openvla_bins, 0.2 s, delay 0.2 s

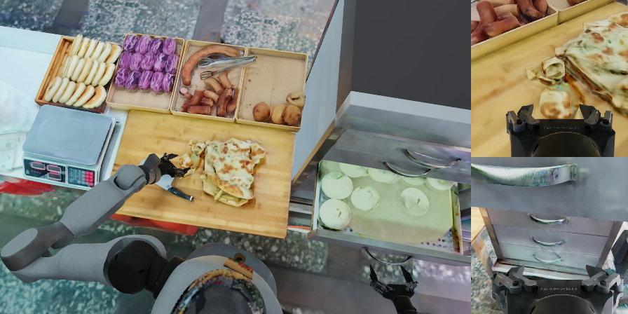R 517 372 1023, 3 -57 82, 100 2 -2, 102. L -223 20 1277, 47 -20 86, 71 66 -24, 80. Camera 1254, 0 -34 -94

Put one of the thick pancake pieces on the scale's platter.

128 128 128 128 128 128 255 130 128 132 128 128 128 200
